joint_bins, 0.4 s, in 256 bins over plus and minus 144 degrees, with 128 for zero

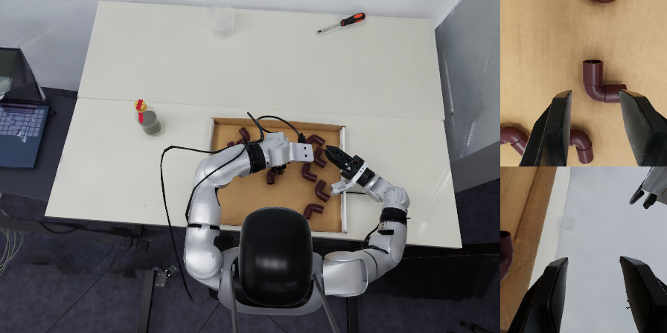R joints -24 -46 2 33 -79 -62 -37, 329 -158 119, 60 80 -1, -11 10 99, 37. L joints -103 17 -89 22 -58 65 -39, 295 -27 75, 4 -15 -99, -99 -12 -2, 35. Camera -24 53 1003, 32 0 -95, 5 -100 2

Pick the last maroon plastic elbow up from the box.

128 128 128 128 128 128 128 120 136 134 130 124 128 121 134 112
